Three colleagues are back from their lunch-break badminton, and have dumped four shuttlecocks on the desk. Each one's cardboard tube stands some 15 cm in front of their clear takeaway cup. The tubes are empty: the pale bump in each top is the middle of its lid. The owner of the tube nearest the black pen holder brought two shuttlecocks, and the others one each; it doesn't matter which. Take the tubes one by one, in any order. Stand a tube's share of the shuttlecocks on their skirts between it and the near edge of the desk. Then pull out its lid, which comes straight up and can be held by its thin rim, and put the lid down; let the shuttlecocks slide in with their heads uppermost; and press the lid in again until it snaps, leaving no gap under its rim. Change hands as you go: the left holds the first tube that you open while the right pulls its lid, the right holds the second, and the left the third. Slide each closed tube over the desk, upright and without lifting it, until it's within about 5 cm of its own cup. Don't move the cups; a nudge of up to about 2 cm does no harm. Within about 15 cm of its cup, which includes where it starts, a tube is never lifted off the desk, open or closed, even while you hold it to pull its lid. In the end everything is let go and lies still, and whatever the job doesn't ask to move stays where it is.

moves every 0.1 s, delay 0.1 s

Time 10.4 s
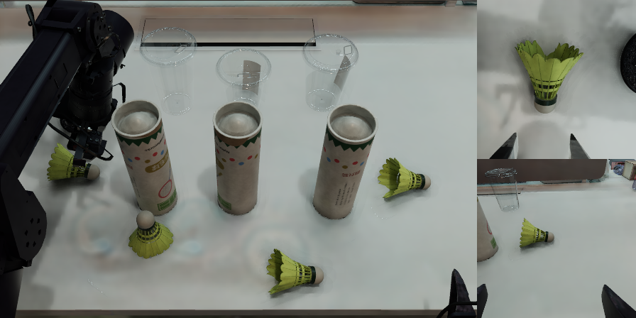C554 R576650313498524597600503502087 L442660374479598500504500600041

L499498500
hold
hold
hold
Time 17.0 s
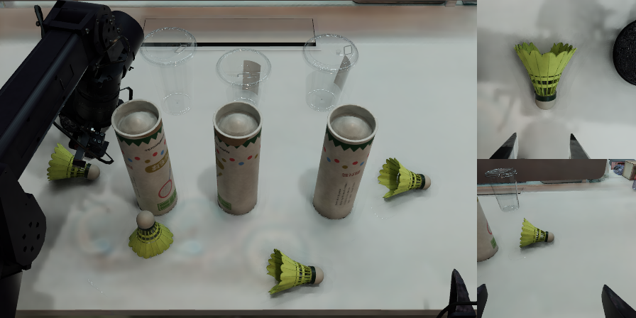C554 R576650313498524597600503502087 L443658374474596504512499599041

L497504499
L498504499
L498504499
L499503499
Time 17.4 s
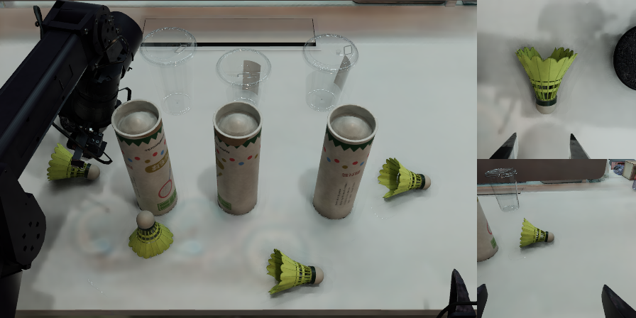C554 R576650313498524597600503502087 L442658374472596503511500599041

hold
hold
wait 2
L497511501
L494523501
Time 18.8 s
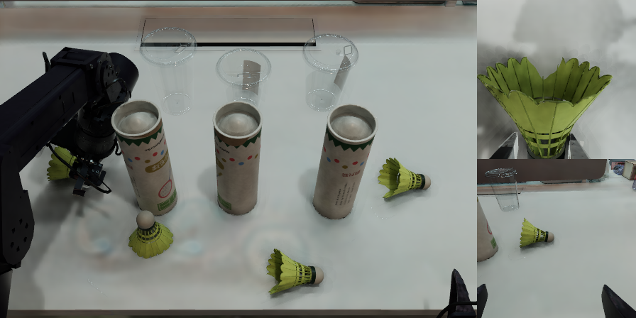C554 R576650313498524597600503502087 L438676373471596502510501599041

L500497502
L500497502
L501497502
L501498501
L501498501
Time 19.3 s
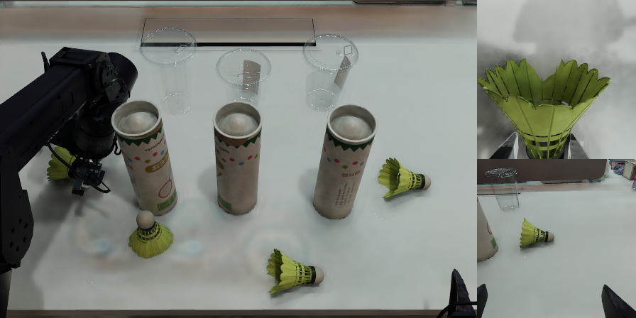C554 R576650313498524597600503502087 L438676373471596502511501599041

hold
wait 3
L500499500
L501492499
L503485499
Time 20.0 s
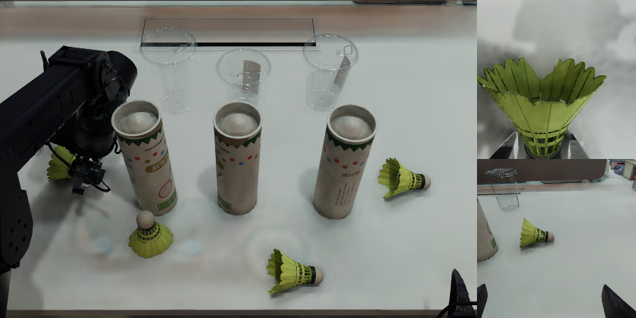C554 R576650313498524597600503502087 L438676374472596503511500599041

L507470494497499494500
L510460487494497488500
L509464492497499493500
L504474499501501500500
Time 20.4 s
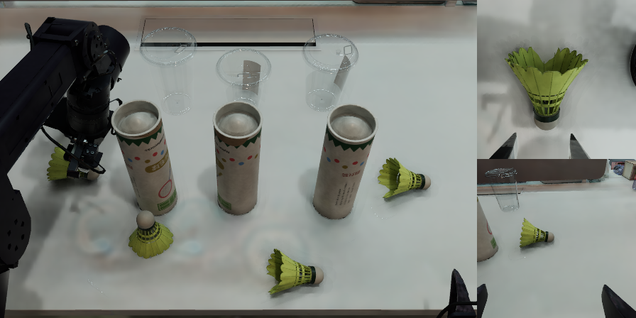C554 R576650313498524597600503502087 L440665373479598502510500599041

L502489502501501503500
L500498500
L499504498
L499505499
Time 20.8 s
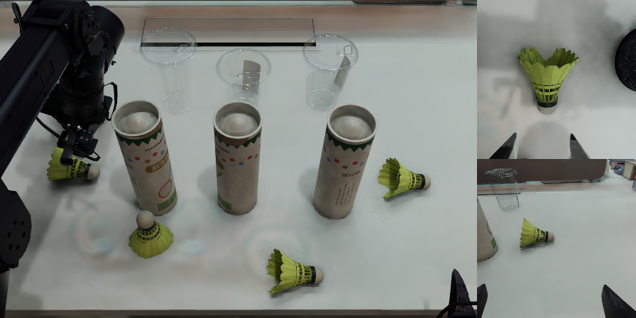C554 R576650313498524597600503502087 L441657373480598503510499599041

L499505499
L499505499
L499504500
L500502500
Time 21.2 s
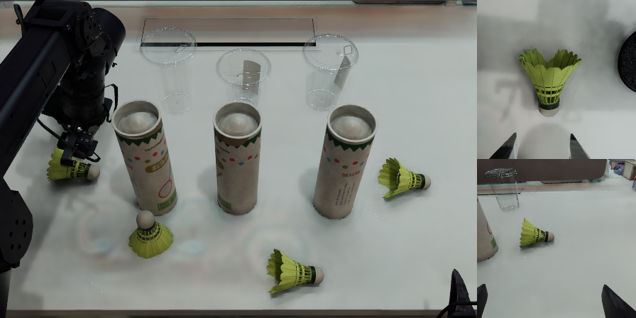C554 R576650313498524597600503502087 L441658373479598502510500599041

hold
hold
hold
hold
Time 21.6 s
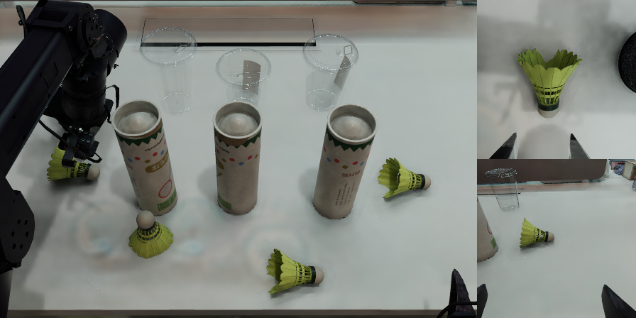C554 R576650313498524597600503502087 L441658373479598502510500599041

hold
L499512500
L497524501
L496533503
L496533505503501499500
L497525506503501499500
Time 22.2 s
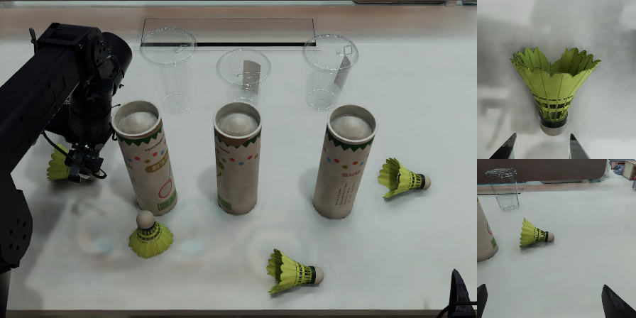C554 R576650313498524597600503502087 L440670372478598499510503599041

L496517507503501499500
L497508505
L498503502
hold
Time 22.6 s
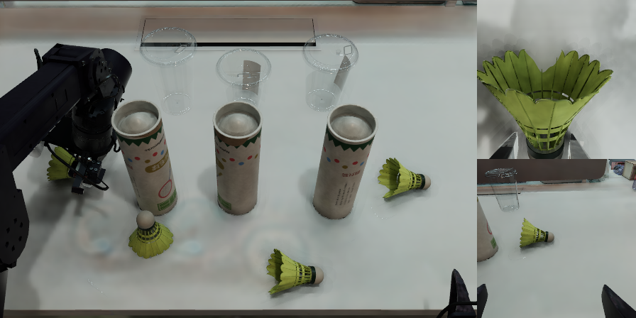C554 R576650313498524597600503502087 L439676373478598501511501599041

hold
hold
hold
hold
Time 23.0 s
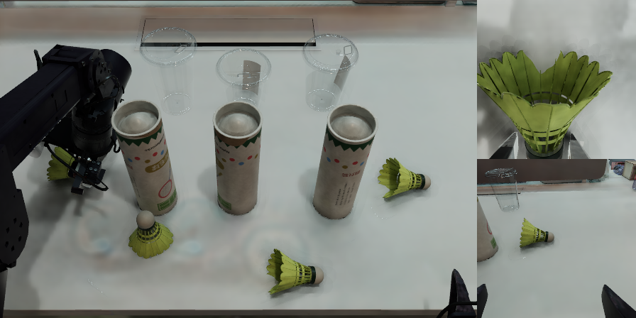C554 R576650313498524597600503502087 L439676373478598502511501599041

hold
L501498500
hold
L502492500
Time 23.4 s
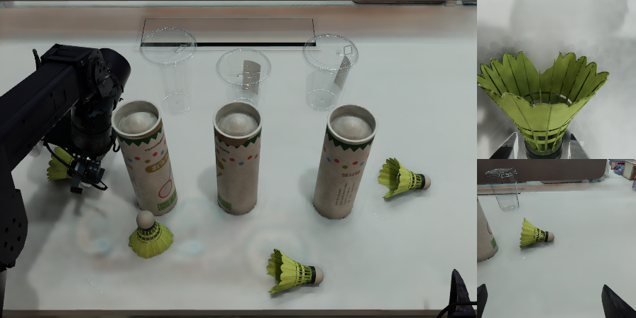C554 R576650313498524597600503502087 L439676373479598502511500599041

L503484499
L508469493498500495500
L513459485495499490500
L510462492498499497500
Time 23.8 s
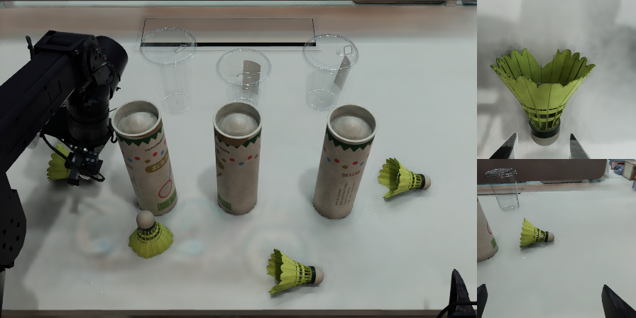C554 R576650313498524597600503502087 L441668373482598502511500599041

L505473502501500506500
L500490504501500508500
L500502499499500505500
L499505497
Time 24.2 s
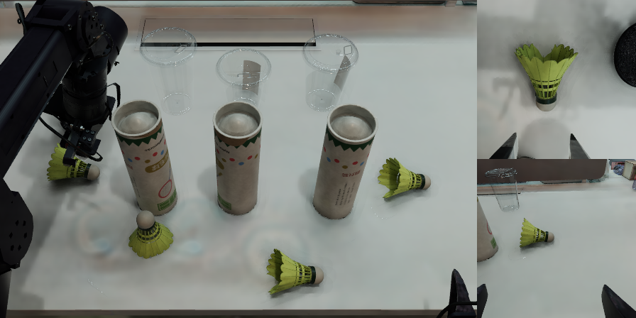C554 R576650313498524597600503502087 L442657373480598503512499599041

L498503499
L498501501
L498500501
hold
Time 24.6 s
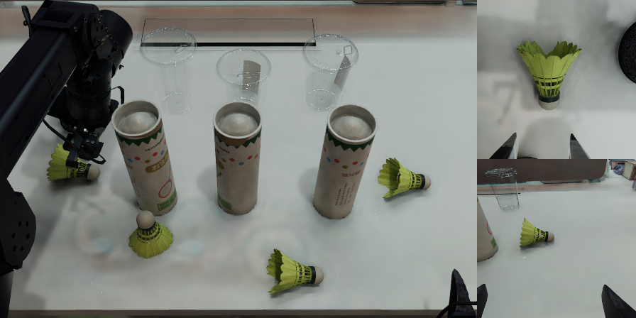C554 R576650313498524597600503502087 L443658373479598503512500599041

L500502499
L500502500
hold
hold
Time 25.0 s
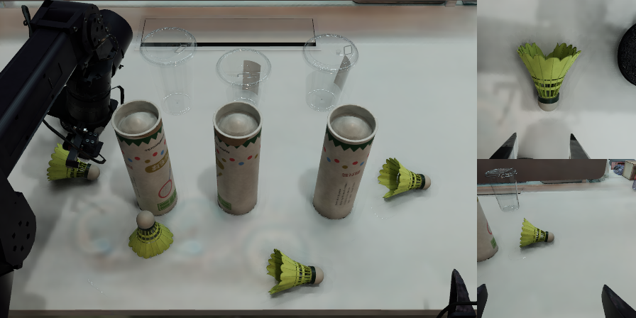C554 R576650313498524597600503502087 L442658373479598503511500599041

hold
hold
L497511501
L493523501
L490533504
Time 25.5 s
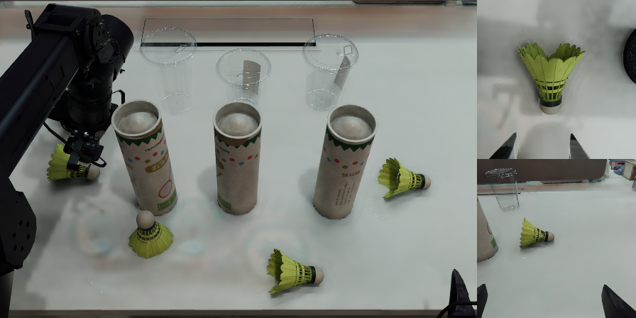C554 R576650313498524597600503502087 L442662372478598501511502599041

L490533507
L493526507503501499500
L496518506
L498507504
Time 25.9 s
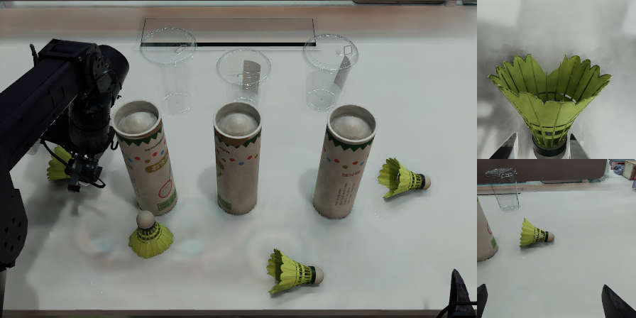C554 R576650313498524597600503502087 L438675373478598500510502599041

L500501503
L500498502
L500498501
L500498501
L501498501
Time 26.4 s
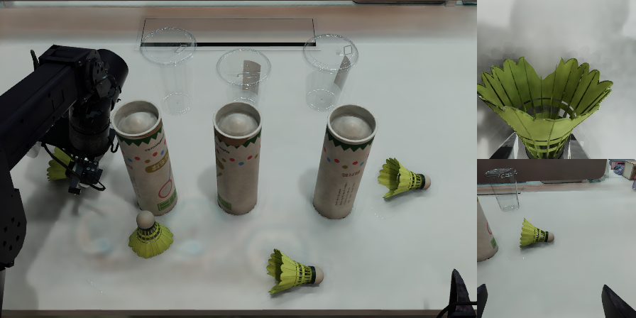C554 R576650313498524597600503502087 L438676373478598501511501599041

L500497501
L500498501
L500498500
L501499500
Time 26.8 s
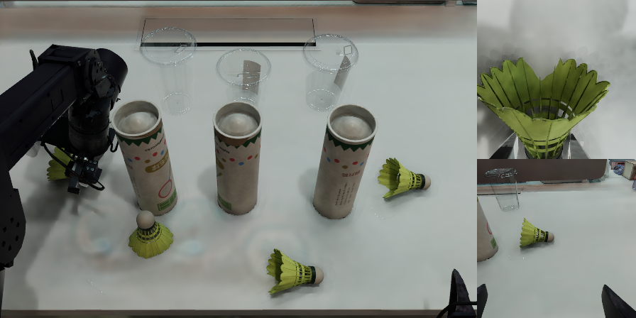C554 R576650313498524597600503502087 L438676373478598502511500599041

hold
hold
hold
R490496502497495500500 L501501500500500500460
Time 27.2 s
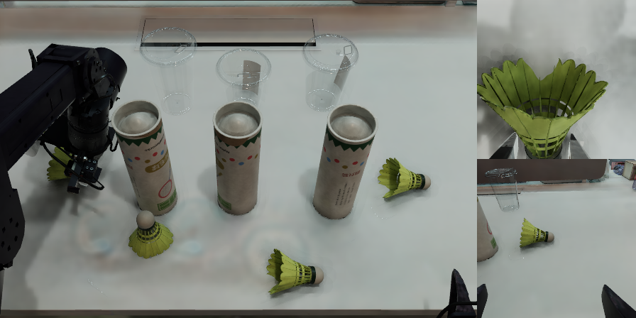C554 R576650313498524597600503502087 L438675374478598502511500599041

R479492505493490500500 L501501500500500500460
R462481511490483500500 L500490497500503498473
R451475515488478500500 L500479495500506497485
R444473519488477499500 L502471484505524490485
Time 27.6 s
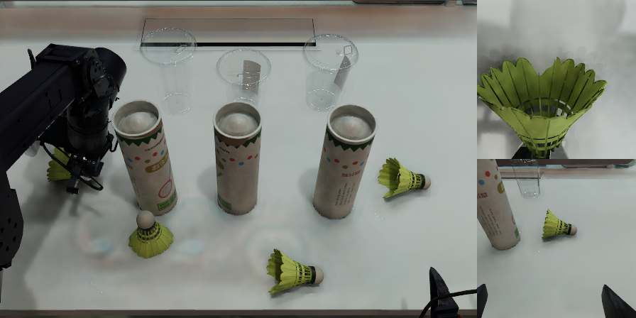C554 R566647314482537591598504517087 L438674373480598503513500599016

R443475521488478498500 L502470473509540483485
R442477521489480497500 L505472474518552484490
R443478521491482496500 L507477479525557489490
R443480521492484496500 L511483481528558501490
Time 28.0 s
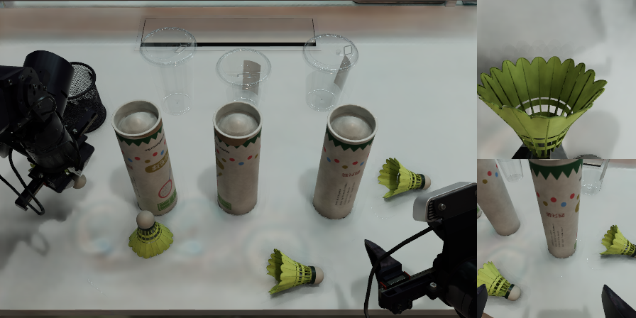C554 R544638322460551576590506544087 L439662359503598519555482582016

R444480522494486496500 L514483485531557509490
R444480521496487497500 L514484488533554519490
R444480521497488497500 L514485489534552525490
R445480522498490497500 L516486490533548531490
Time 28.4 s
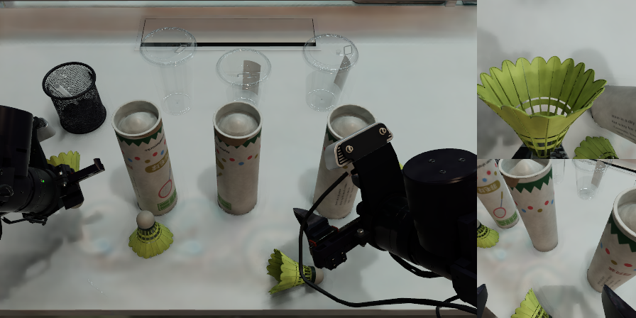C554 R525632329450558564581506558087 L442658348515589543592471528016

R445480522499491497500 L516485491533545535490
R445480522501493497500 L515486491533542539490
R446481523502494498500 L515487491533539541490
R447482524503495499500 L516487492533536544490
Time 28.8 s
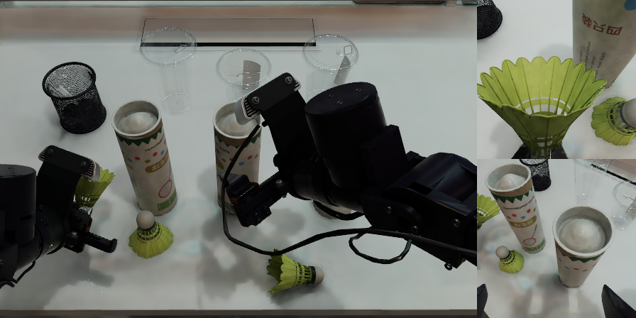C554 R499623339443560556572505569087 L446658338513571569590520462016

R448482525504496500500 L517486493532534545490
R449484524505497500500 L516487493531531548490
R451486523506498501500 L517488492531528550490
R464493519505499501500 L516490492529525552490
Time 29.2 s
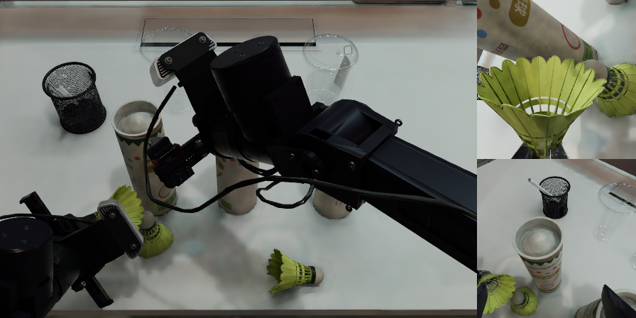C554 R478618348439557555568502573087 L449657335513550585540576449016

R476497515504500501500 L516489492528522553490
R489496509 L515492493526519556490
R497494505 L514494492524517557490
R500492502 L513496493522514558490
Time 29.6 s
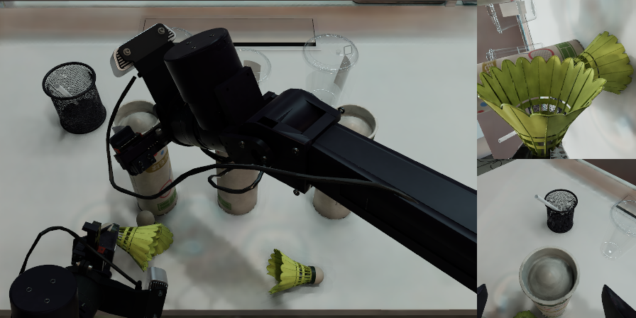C554 R469619352438555556567500574087 L452655332513533594476592471016

R501493502 L513497493521512559490
R501494502 L511500493519509560490
R501496501 L511502493517507560490
R500496501 L508506495514504549490
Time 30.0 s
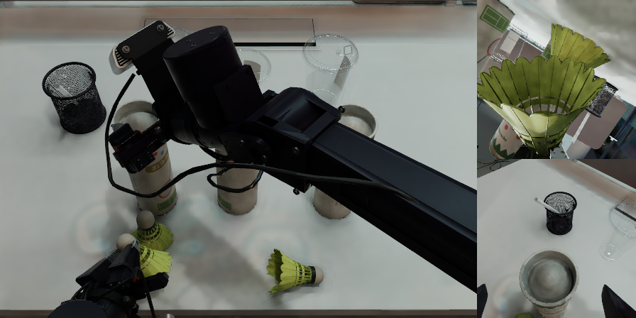C554 R469618353438555557567500574087 L458654329511519598410544501016

R500497500 L505509496511502538490
L502508498507500520490
L500507500504499507490
L499503501
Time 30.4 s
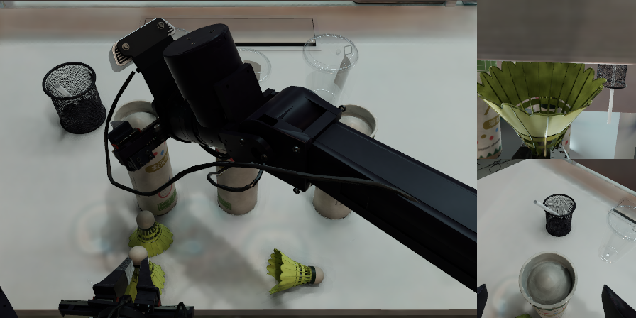C554 R469617353438554557568499574087 L461657327507514599400502507016

hold
L500497501
hold
hold
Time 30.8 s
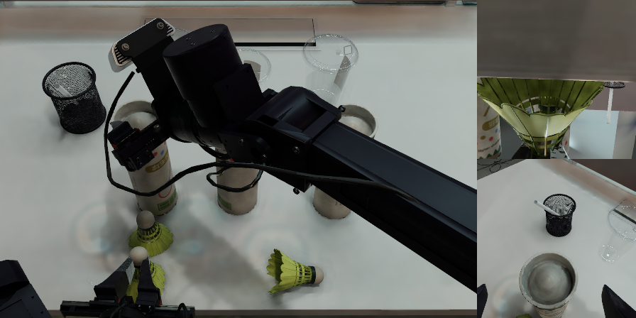C554 R469617353438554557568499574087 L461657328507512599400502507016

hold
hold
hold
L500500499500500500540
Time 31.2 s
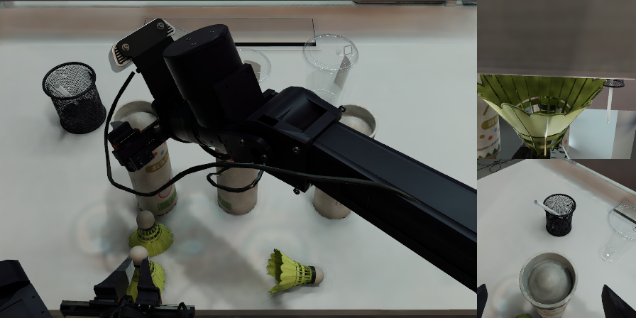C554 R469617353438554557568499574087 L461657328507512599400502506016

L500500499500500500540
L499497491500501500540
L499494483500501500540
L496490485498498486530
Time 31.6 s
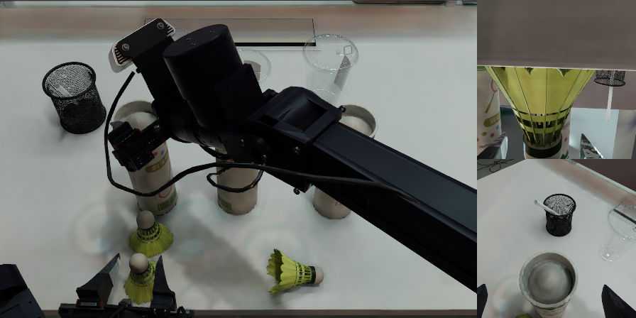C554 R469617353438554557568499574087 L461657327507512599400502507058

L493488490496496473516
L491491506493496455500
L490495519491498445500
L492496524490502439500
